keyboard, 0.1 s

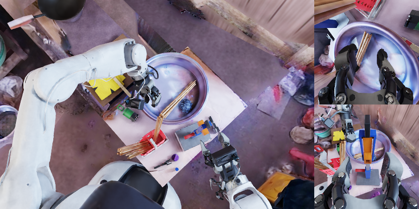R 179 851 81, -39 26 88, 91 0 40, 62. L -21 1028 252, 30 80 -51, -84 48 26, 38. Camera 1176, 0 97 23, 100 0 0

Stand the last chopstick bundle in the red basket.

L> d8 f7 w3 i4 e2
